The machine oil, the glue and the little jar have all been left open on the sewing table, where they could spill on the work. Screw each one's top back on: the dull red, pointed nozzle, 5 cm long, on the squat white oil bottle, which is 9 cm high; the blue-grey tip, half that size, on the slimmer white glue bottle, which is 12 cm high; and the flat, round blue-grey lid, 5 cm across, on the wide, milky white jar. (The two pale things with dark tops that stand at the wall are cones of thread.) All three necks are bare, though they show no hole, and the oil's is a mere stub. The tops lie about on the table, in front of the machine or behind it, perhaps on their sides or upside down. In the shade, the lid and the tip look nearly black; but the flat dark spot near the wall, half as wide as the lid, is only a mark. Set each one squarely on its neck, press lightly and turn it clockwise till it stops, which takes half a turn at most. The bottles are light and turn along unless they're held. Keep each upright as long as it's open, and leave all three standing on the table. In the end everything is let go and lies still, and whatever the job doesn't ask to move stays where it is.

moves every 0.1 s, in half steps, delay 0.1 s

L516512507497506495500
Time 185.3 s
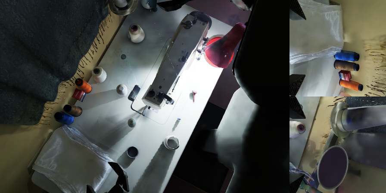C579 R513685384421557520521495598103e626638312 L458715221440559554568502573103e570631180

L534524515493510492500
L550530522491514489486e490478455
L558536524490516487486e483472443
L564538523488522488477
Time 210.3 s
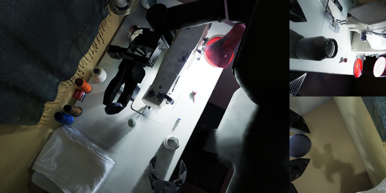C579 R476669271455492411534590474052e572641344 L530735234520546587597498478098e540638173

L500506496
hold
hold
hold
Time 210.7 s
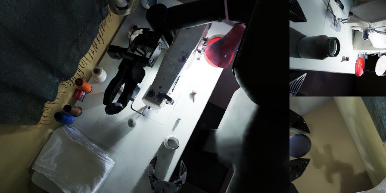C579 R476669271455492411534590474052e571640344 L530736234520546586597499478098e539639174

R498504489506494503490 L505508516
R498506480511490507490 L509516532
R495504468520484514490 L511524547
R496508461523480516490 L511528554
R493504460524480518490 L509526555
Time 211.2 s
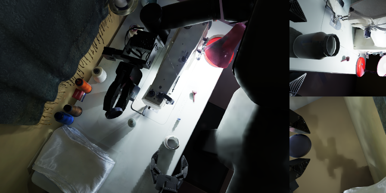C579 R476671265466502406527596492052e565639344 L533741243521546586597499477098e538642179

R494506462525480520490 L506524554
R495508464524478521490 L504520539
R495506464524478521490 L501514530
R496506465524478521490 L498508513498500501460e498502508
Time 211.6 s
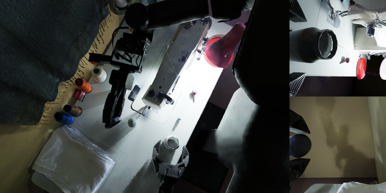C579 R475674258479515403513598513052e555635344 L534745250520547586597499477095e537644185

R497504467522478522490 L499502505498500501460e505498497
R499502470520476523490e449468504 L502498499500500500460
R500504472519476524490e449464504 L500500493500500500460e496500500
R500508479521474525490 L497500495500500500460
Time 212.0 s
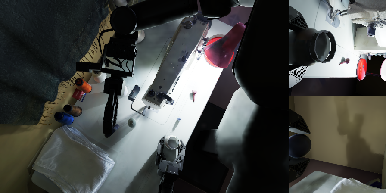C579 R475676252491527404494596527052e546629343 L534744250520547586597499478065e538644185

R501504481520474526490 L496500498500500500460
R498500485517476525490 L499482498500500500460
R500500488517476525490 L499466498
R500500493516476523490 L495444503501508502490
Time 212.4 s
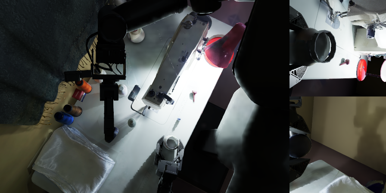C579 R475676250502538407472589536052e539623343 L533740251521547586597499476065e541641180

R500496496513476522490 L487438510500516500490
R501498497509482516490 L479450512503512501490
R502498499508482518490 L478466513503512501490
R504500502510476522490 L473472518500516500490
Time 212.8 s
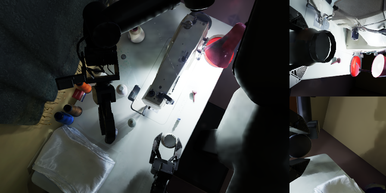C579 R475676249508544410458583537052e534619343 L530733253529547584595498468065e544637173

R505496504510472524490 L459464529501520502490
R504494507511472526490 L457464530501520502490
R509496511509474527490 L454462529502520503490
R510494513506472526490 L456462528502520503490
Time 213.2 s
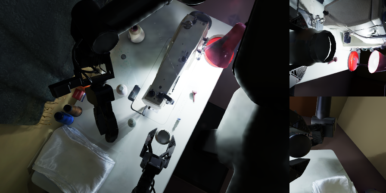C579 R476675250516551415436571531052e531613344 L523726257540547578589498455065e538637172

R511494519507472524490e489468518 L455462531504518502490
R511492519505474525490 L455462531503518501490
R514492524506472526490 L453462530501518502490
R517490525503472526490 L451460531502516503490
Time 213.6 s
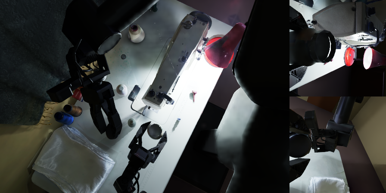C579 R479673254523558422418555516052e529608348 L514718263551547572582498443065e530639174

R515486526502472527490 L453462530502514503490
R517488529501474525490 L453464530501514502490
R520484530501474525490 L451464531501514502490
R523484531501474525490 L449464532502514503490
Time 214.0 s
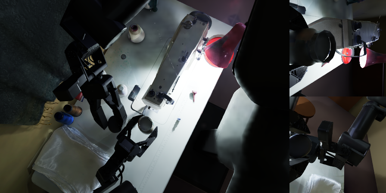C579 R482669259526562426407538499052e531604354 L506711268559547566576498435065e521640178

R523480531499472526490 L448466530502512503490
R524480533496472525490 L448468530503510501490
R525478534495474526490 L448470530503510501490
R526478536494476525490 L449470532501510502490
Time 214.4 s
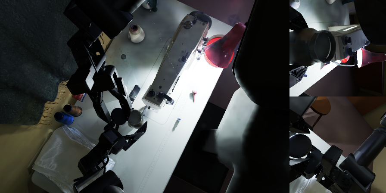C579 R486665265528565429404519480052e535601360 L496705273564547561570498428065e514640183

R516486523496486514490 L465478523
R516486523495486515490 L475472517
R522480529493478523490 L479462512502504499490
R507492524496484516490 L479462512
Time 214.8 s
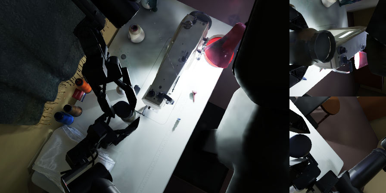C579 R489661270528566430406505467052e538601364 L492699276566546560568498426065e509640185

R493504508498494508490e504514495 L482474508
R490508499499496503490e498518489 L490482503e480486489
R494506497497496502490 L492486502e477484488
R489506497 L493488500499504503490
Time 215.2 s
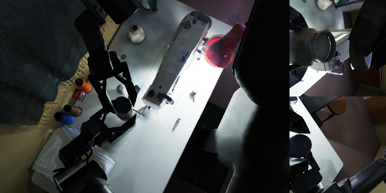C579 R488662271528566430407501464052e539602364 L490695277566546560568499426065e507639184

R490508499499498503490 L493488504
R490506499499496503490 L491486505
R496504500 L495492503
L497496502
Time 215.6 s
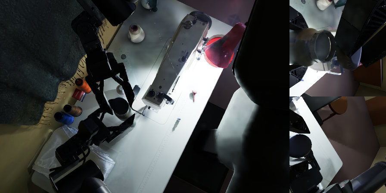C579 R486663271528566430407500462052e538603362 L489693277566547559567499426065e505638184

hold
hold
R500506500 L500498500498500501490
R498514501 L502500499497500502490
R498522501
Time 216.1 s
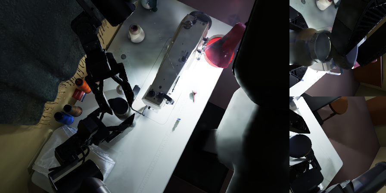C579 R486664271528566430407499462052e537604362 L489693278566548558567499426065e505637184

R501528502503500501490
R503526501
R502522499 Le489492493
R502522499 Le488490491
